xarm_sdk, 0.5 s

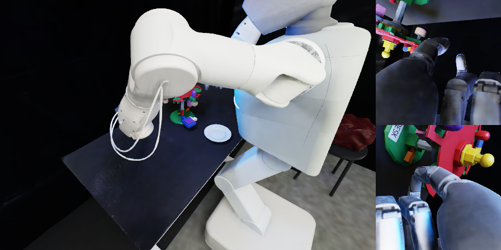R 406 -70 194, 32 59 -75, -15 81 57, 0, tips -39 -91 193, -39 -95 193, -26 -75 100, -5 -78 93, 13 -85 83. L 504 297 183, 34 -55 -77, 94 23 25, 22, tips -42 80 195, -42 109 195, -25 77 99, -4 79 94, 15 84 84. Camera -80 660 622, 51 -60 -62, -77 -64 0
right.set_servo_cartesian([405.6, -70.3, 193.7, 142.7, 20.3, 176.0])
right.set_gripper_position(0)
right.move_thumb(-38.8, -91.2, 193.0)
right.move_index(-39.1, -95.4, 193.3)
right.move_middle(-25.6, -75.4, 100.2)
right.move_ring(-4.6, -77.8, 93.4)
right.move_little(13.5, -84.6, 83.3)
left.set_servo_cartesian([504.1, 297.4, 182.6, 161.9, 36.3, 93.0])
left.set_gripper_position(193)
left.move_thumb(-42.2, 80.1, 194.8)
left.move_index(-41.6, 109.3, 195.0)
left.move_middle(-24.6, 76.6, 99.3)
left.move_ring(-4.4, 78.7, 94.3)
left.move_little(14.9, 84.0, 84.1)

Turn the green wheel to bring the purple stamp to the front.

right.set_servo_cartesian([405.7, -66.7, 192.2, 141.7, 19.1, 172.5])
right.move_thumb(-38.9, -91.0, 193.1)
right.move_index(-38.9, -94.9, 193.0)
right.move_middle(-25.7, -75.5, 100.1)
right.move_little(13.4, -84.7, 83.3)
left.set_servo_cartesian([504.2, 297.3, 182.6, 162.0, 36.4, 93.1])
left.set_gripper_position(211)
left.move_index(-41.3, 108.6, 194.7)
left.move_little(14.8, 84.1, 84.1)
